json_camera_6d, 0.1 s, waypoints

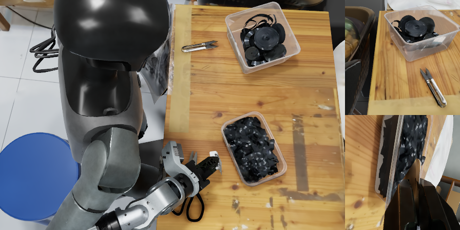R 96 105 760, 67 -35 65, 43 -53 -73, 4. L -20 -314 794, 96 21 19, -14 94 -29, 82. Camera 853, 0 -29 -96
{"right": {"position": [0.096, 0.105, 0.760], "rotation": [-0.601, -0.771, 0.210, 0.431, -0.534, -0.727], "gripper": 0.004}, "left": {"position": [-0.020, -0.314, 0.794], "rotation": [0.241, -0.255, -0.936, -0.143, 0.945, -0.294], "gripper": 0.082}}

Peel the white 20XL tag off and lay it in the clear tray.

{"right": {"position": [0.136, 0.072, 0.765], "rotation": [-0.615, -0.757, 0.222, 0.440, -0.563, -0.700], "gripper": 0.000}, "left": {"position": [-0.019, -0.313, 0.794], "rotation": [0.241, -0.255, -0.936, -0.144, 0.945, -0.294], "gripper": 0.082}}
